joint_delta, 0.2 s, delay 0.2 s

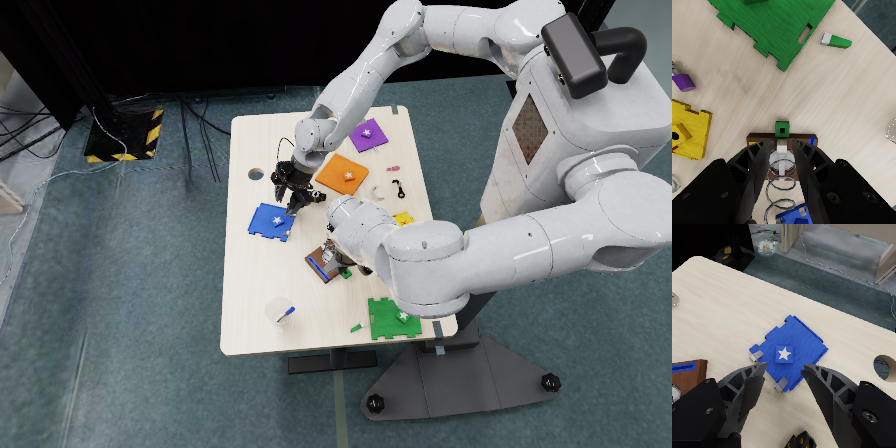R joints -29 -44 -4 -80 87 30 -14, 519 -183 70, 45 21 -87, 43 -90 0, 48. L joints -2 -80 47 -87 60 -38 -17, 365 11 61, 3 -7 -100, 82 58 -2, 22. Camera 428 470 1071, -4 -50 -86, -100 9 0

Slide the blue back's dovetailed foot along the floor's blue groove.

R490476500537489492514501
